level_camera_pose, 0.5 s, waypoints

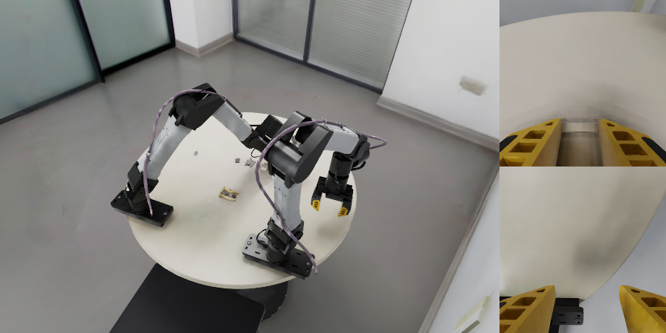R 237 801 635, -7 98 -18, 94 1 -34, 56. L 172 866 862, 78 56 -27, -30 -3 -95, 32. Camera 877, 0 70 71, 100 0 0
R559700409493598482594501466056 L543717465578556473470497405032

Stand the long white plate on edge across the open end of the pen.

L541701465578558479470506405028
